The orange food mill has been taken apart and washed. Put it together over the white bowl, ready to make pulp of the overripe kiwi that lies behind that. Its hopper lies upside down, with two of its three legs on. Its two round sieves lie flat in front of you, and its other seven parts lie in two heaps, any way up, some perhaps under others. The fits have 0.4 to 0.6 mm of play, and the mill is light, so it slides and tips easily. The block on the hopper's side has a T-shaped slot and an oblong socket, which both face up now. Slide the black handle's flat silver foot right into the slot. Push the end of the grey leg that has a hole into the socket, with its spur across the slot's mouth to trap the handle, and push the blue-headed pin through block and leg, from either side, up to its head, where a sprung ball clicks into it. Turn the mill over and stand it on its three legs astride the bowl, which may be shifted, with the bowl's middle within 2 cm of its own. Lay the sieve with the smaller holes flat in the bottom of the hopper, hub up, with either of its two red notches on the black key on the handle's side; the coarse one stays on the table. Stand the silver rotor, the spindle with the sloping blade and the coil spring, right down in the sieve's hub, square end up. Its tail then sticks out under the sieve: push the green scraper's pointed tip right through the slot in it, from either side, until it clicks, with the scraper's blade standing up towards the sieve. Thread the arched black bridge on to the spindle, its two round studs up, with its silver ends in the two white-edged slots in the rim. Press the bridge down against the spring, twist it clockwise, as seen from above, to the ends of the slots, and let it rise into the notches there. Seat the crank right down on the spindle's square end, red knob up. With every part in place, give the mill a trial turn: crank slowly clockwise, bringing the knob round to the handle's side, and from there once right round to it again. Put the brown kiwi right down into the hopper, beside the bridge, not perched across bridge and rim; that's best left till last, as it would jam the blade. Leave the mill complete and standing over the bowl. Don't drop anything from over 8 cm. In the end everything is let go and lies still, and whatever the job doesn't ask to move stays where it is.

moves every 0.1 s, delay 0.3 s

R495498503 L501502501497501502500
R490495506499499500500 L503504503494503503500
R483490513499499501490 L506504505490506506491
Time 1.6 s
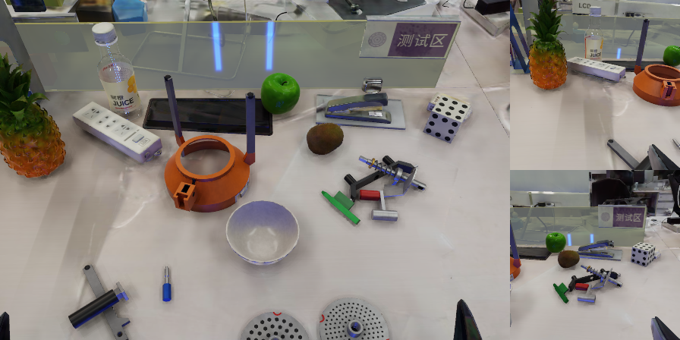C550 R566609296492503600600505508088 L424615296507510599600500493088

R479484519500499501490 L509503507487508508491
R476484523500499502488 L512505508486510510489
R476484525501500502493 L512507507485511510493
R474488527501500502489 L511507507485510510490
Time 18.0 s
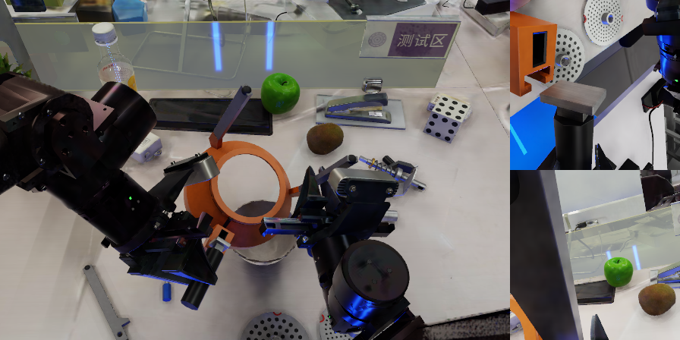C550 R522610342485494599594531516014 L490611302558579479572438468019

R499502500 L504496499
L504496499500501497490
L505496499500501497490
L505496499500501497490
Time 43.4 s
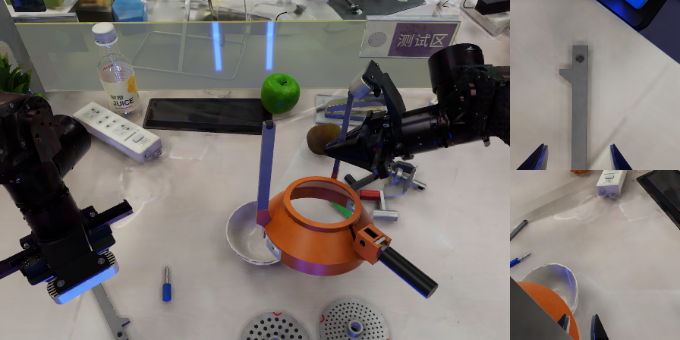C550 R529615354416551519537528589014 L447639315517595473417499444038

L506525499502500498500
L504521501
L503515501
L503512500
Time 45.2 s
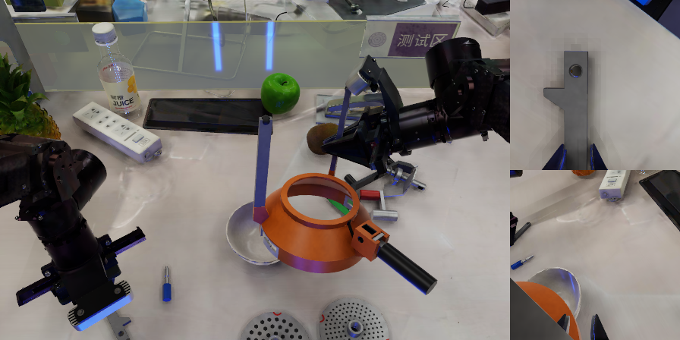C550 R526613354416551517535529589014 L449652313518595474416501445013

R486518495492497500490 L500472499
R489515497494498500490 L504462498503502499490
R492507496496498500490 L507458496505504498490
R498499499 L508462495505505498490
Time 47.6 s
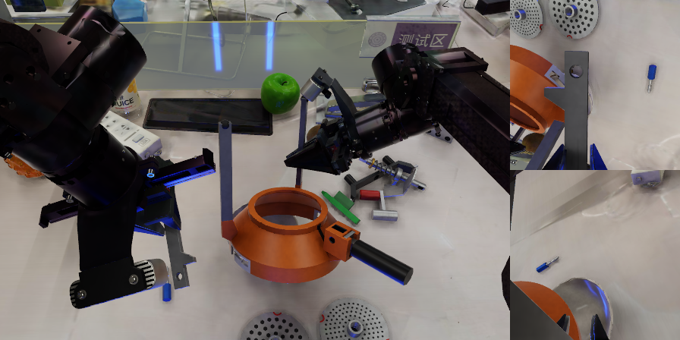C550 R515618351415553500527543586014 L482597311535593513407536497013

L525483511513509496490
L529483513515510496490
L525485512513508496490
L527485512513508496490
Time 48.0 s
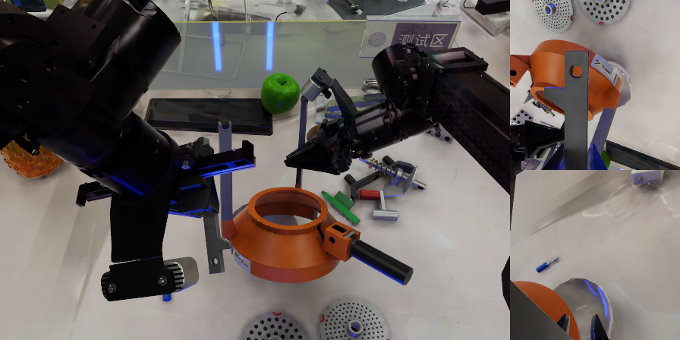C550 R515618351415553500527543586014 L492591313542588520409540513013

L531485514515509495490
L526488514514508496490
L529488514514509496490
L532488517515509495490
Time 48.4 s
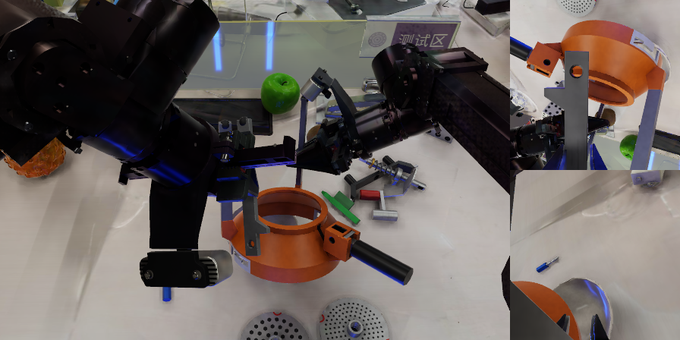C550 R515618351415553500527543586014 L503588316549583527414542529013

L528490516514508495490
L527492515513507495490
L527492515513507495490
L526494515512507496490
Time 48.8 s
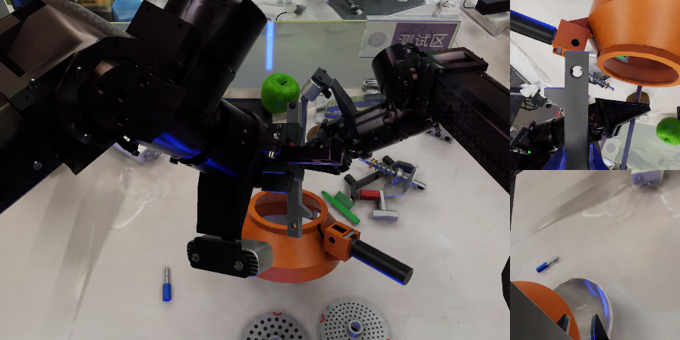C550 R515618351415553500527543586014 L514587320556576531420541544013

L520492512511506496490
L515494509509504496490
L512497506507503497490
L509500504505502498490
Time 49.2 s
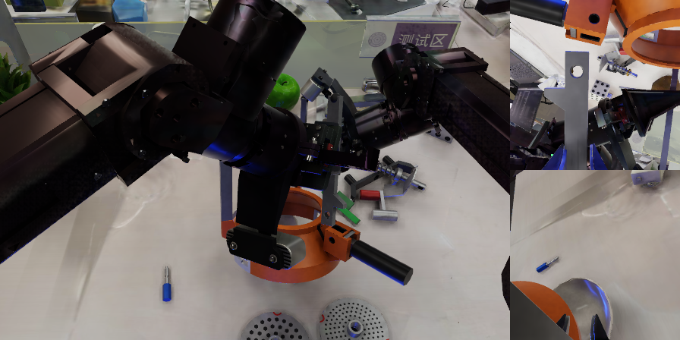C550 R515618351415553500527543586014 L524588324562571534426538555013

L507500504505502498490
L506498505505502497490
L505495504504501497490
L503494503504500498490
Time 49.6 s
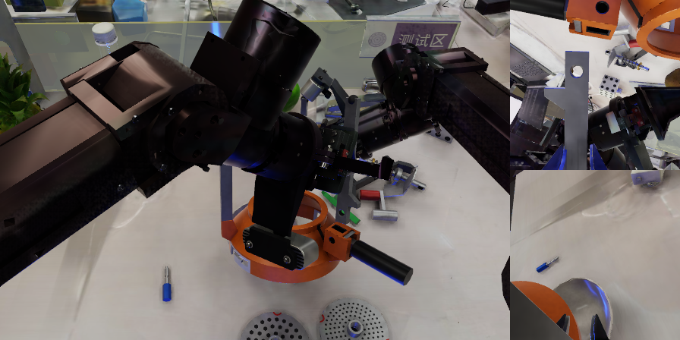C550 R515618351415553500527543586014 L528590325565568535429537560013

L501497501503500498490
L500498501503500499490
L499492502504499498490
L499487503504499497490
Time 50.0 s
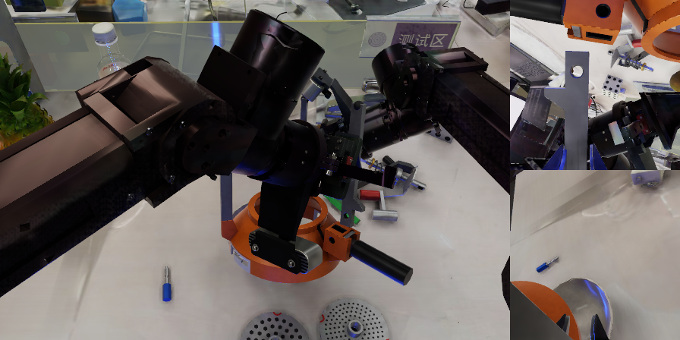C550 R515618351415553500527543586014 L529592325566567535430536562013

L499487504504499498490
L499488504504499498490
L499488504504499498490
L499488504504499498490
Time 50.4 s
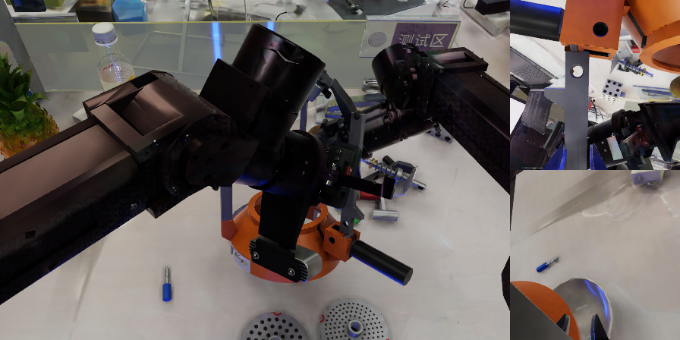C550 R515618351415553500527543586014 L530594324566567535430536562013

L499491503
L499494502
L499497501
L500498501
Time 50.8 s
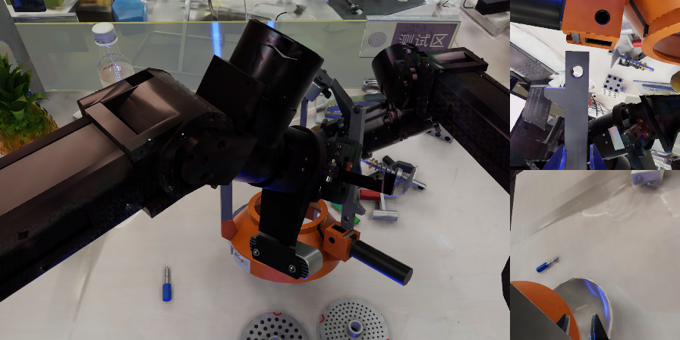C550 R515618351415553500527543586014 L530592325566565537430536562013

hold
hold
hold
hold
